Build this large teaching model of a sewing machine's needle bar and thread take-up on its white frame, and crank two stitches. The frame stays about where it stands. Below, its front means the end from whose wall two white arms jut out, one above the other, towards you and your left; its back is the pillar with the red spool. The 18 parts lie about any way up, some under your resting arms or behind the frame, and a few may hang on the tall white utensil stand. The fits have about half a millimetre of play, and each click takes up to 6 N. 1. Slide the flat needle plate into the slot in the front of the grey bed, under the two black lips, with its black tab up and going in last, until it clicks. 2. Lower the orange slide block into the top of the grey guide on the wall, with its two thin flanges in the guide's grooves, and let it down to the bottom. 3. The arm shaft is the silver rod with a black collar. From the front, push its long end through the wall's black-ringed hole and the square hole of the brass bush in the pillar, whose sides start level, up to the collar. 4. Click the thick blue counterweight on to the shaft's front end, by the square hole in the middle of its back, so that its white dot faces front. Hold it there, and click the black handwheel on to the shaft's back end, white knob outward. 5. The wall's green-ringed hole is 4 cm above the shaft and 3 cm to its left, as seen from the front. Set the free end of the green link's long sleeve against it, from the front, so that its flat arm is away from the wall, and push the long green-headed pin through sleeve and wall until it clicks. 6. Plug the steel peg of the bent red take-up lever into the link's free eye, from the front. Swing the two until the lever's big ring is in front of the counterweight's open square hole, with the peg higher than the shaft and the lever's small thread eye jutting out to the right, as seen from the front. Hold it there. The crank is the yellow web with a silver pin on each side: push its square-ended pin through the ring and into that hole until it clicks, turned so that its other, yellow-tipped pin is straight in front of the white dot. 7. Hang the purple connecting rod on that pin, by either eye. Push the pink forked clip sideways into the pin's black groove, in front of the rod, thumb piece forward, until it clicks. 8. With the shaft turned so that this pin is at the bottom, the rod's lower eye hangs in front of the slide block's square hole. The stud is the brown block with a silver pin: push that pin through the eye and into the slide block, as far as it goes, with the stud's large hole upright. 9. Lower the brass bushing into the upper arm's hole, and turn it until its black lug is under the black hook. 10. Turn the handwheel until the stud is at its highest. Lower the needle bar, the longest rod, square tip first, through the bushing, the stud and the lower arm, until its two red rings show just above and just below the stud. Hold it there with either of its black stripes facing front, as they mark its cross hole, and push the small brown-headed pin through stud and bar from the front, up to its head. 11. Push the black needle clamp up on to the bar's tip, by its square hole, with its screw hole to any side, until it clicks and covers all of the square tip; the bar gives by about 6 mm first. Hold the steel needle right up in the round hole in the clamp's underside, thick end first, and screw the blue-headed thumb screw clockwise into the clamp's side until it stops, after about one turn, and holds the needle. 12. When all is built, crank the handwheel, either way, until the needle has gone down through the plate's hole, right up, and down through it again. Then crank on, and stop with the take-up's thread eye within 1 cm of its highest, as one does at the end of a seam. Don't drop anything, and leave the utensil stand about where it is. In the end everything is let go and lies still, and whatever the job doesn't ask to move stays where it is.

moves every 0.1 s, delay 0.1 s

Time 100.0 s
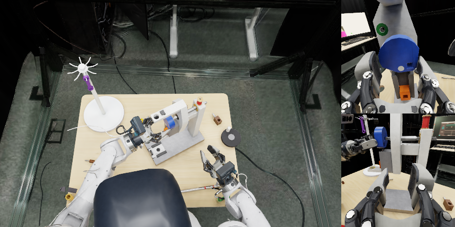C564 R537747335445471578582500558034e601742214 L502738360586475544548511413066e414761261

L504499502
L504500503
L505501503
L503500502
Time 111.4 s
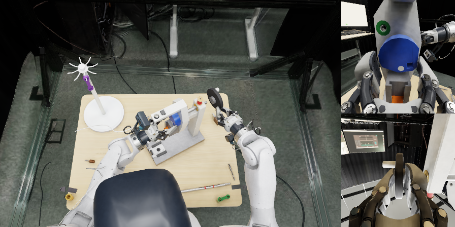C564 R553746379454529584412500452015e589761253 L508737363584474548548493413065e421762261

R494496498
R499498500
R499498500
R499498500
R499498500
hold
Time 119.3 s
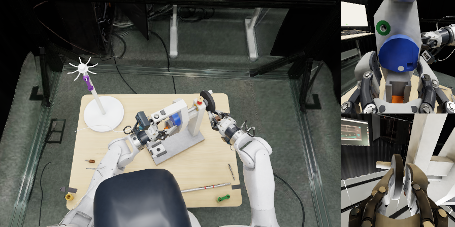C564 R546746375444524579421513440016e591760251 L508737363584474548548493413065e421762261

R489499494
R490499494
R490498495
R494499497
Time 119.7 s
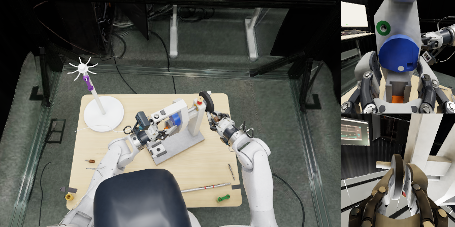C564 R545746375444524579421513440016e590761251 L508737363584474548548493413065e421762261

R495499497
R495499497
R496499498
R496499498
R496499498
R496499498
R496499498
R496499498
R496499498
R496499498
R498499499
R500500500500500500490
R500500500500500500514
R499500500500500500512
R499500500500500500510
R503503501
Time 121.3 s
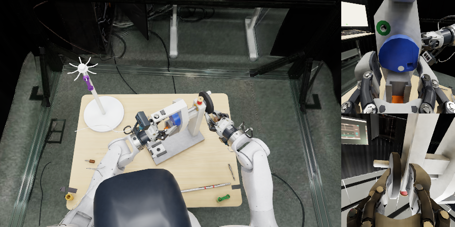C564 R543745374443523579422513439026e590761251 L508737363584474548548493413065e421762261

R504503501
R504503501
R504503501
R504503501
R504503501
R503503501
R502503501
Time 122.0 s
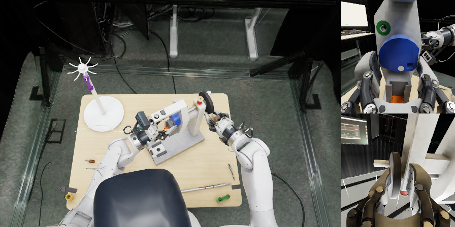C564 R544745374443523579421513439027e590761251 L508737363584474548548493413065e421762261

R502502501
R502502501
R502502501
R502502501
R501502501
R501501500
hold
R504499494 L500500500503500502490
R507497490 L500500501507500504490
R508497489 L500500501507500504490
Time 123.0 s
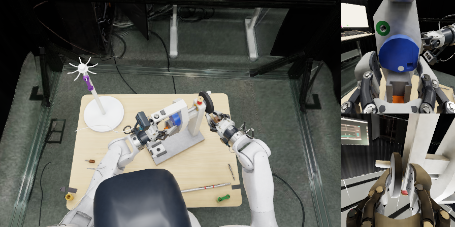C564 R545745372443524579421513440027e591760249 L508737363584474547549498413065e421762261

R505499494 L500500501504500503490
R504499495 L500500501503500502490
R503498494 L500500501504500503490
R504498494 L500500501504500503490
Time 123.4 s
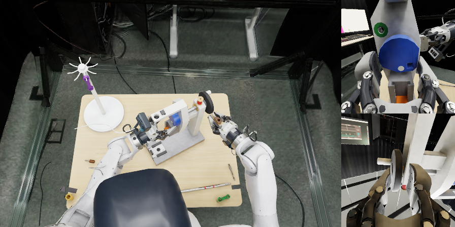C564 R547744370444524579421513440027e592760246 L508737363585474546548505413065e420761263

R503499495 L500500501504500502490
R504499495 L500500501503500502490
R503499494 L500500501503500502490
R503499495 L500500501503500502490
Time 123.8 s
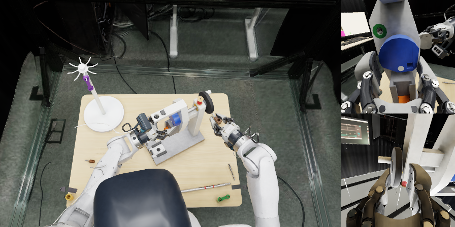C564 R549744368444524579421513440027e593759245 L508737363586474544548510413065e419761264

R501499497
hold
hold
hold
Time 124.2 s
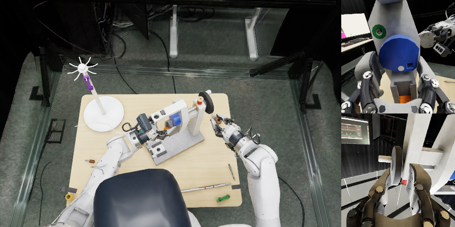C564 R549744367444524579421513440027e593759244 L508737363586474544548512413065e418760264

L500500501501499501514
L500500501501499501508
L500500501500500500506
hold
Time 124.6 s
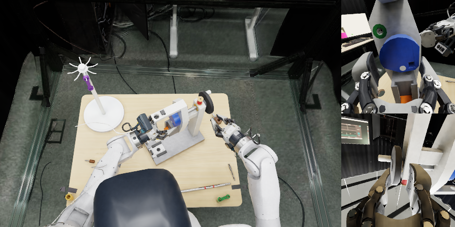C564 R549744367444524579421513440027e593759244 L508737363586474545549513414073e418760264

hold
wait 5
R495504496499499498500 L497501498
R490507492498498496500 L495502497
R480513481496494491500 L492503495
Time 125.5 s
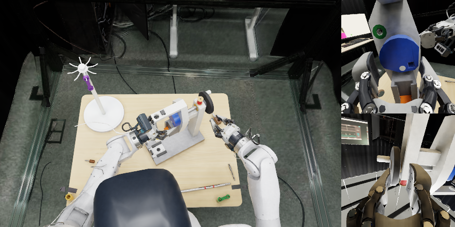C564 R547745366443526578422514439027e594758243 L507737363586474544548513413073e417760264

R472517472494490486500 L489504495
R464518463492487482500 L487504494
R459517459491485479500 L487504494
R455515459491484479495 L487505494
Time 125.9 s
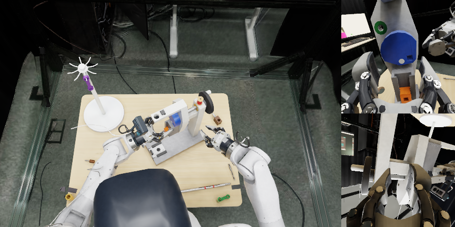C564 R534753352441550564438523425027e599753246 L503739360586474544548513413073e414761262

R453512462492485479495 L487505494
R451510464493486481500 L484506495499501500500
R448508466494486483500 L483506496499502500500
R446508469494486484500 L480507501498503500500
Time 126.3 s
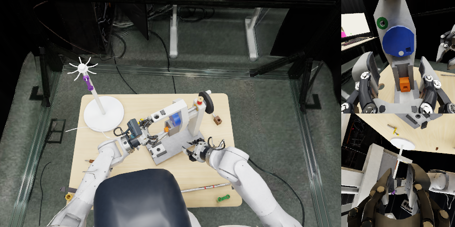C564 R516759338448573545461526412023e601748261 L497740358587474542546512412073e410760260

R445508471494487485500e467500564 L479509503498504500500
R447508475495489487500e474483564 L476508506498505501500e477489512
R453510478496490487500 L474508507497506501500e473486516
R453512479496490487500 L473509505498507501500
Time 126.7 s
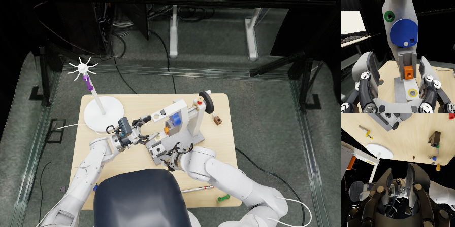C564 R498763328456584531477523405023e591746283 L489743359589475537540509409073e404757262

R451514479496490486500 L473509504497507501500
R449517480496490486500 L471508502497506501500
R449518481496490486500 L470506501498505501500e472480512
R449521482496491486500e433467534 L470506499498505501500e470477511
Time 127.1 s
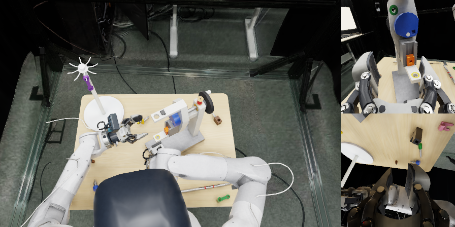C564 R474770317470594517497517401023e570730306 L477745360593475528530505405073e396752267

R449522484496492487500e429473522 L473509495498506502500
R451525486497492487500 L476508494498505501500
R451528486497492488500 L477506495498504501500
R455532486496493489500 L479505495498503501500e481482505
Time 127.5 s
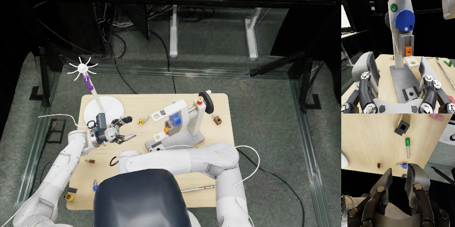C564 R454779311485599508511510401023e543723313 L466748358595477521523502403073e387745270

R459536487495494489500e438492487 L481505495499503501500e481481505
R469536491496495490500e449493486 L483507494499503501500
R478534499499496492500 L485506495498502501500
R488533500499498494500 L485505496499502501500e488486503
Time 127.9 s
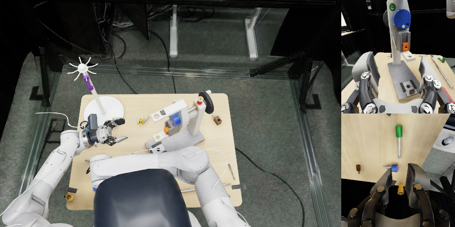C564 R441791306496600502520503402023e523722309 L460749356596477519519501402073e382740271

R494532499499499496500 L486504496
R499519501 L492505497
R500507500 L498503499
hold
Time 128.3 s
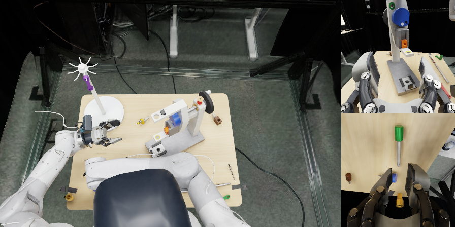C564 R439801306501600500522500402023e517725305 L455750355596478517518501402073e379737271

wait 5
R501504501
R501508501
R502515501500502500500
R502518501
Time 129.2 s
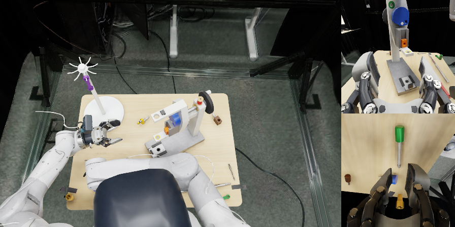C564 R439804306501600501521501402023e517726304 L455750355596478517518501402073e380737272

R503514500
R502511500
R501510500
R501510500
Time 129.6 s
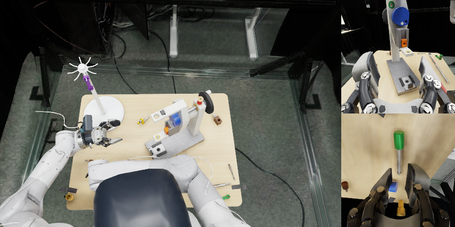C564 R439808306501600501520501402023e517728303 L455750355596478517518501402073e380737272

R500506500
R500505500
R500506500
R500507500
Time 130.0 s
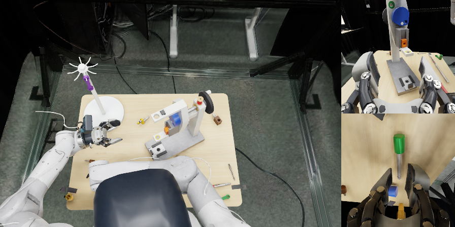C564 R439811306501600501520501402023e516729303 L455750355596478517518501402073e380737272

R500507500
R500505500
R501502500
R501501500
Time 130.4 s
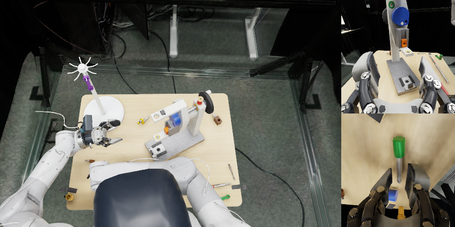C564 R439813306501600501520501402023e516730302 L455750355596478517518501402073e380737272

R500500500500500500478
R500500500500500500478
R500500500500500500489
R500500500500500500493
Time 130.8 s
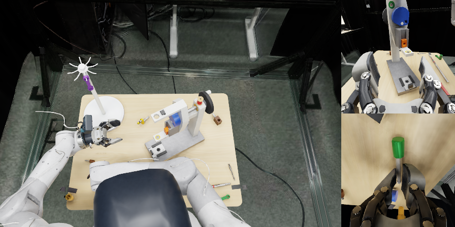C564 R439813306501600501520501402008e516730302 L455750355596478517518501402073e380737272

R500500500500500500493
R500500500500500500493
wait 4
R500495500 L503497498502501500500
R500489500 L506494497505501500500
R500479500498501502493 L512488496510500501500
R500473501497501505493 L516485495514499501500e494489506
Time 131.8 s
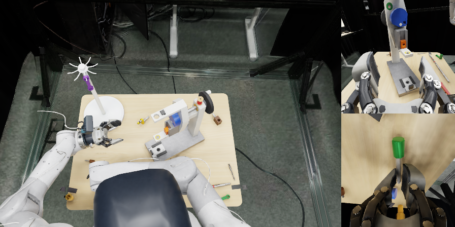C564 R439810306500600499520499402008e520730304 L458748354596478515517508402073e379736272

R505466504493502514493 L517482495517500501494e494488509
R510460504489503521493 L518485493518501502494
R518458508487505525493 L517483494519500501487
R521457506486506528493e580523501 L516483494518500501490
